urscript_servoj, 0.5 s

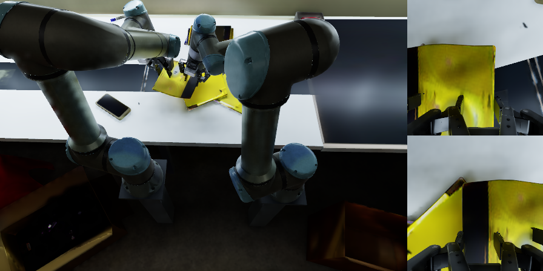R joints 112 -77 118 -139 -81 40, 426 97 84, 7 20 -98, 29 93 21, 49. L joints 76 -81 121 -130 -103 4, 466 222 81, -6 -21 -98, 29 93 -22, 49. Camera -338 1 970, 49 3 -87, 4 -100 -2
servoj([1.9478, -1.3356, 2.0519, -2.4307, -1.4139, 0.7063]) # right
rq_move(113) # right
servoj([1.3246, -1.4158, 2.1173, -2.2716, -1.8015, 0.0748]) # left
rq_move(114) # left

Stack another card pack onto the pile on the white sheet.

servoj([1.8454, -1.3111, 1.8501, -2.2277, -1.3813, 0.5357]) # right
rq_move(115) # right
servoj([1.3060, -1.3581, 1.8779, -2.1061, -1.8057, -0.0195]) # left
rq_move(116) # left
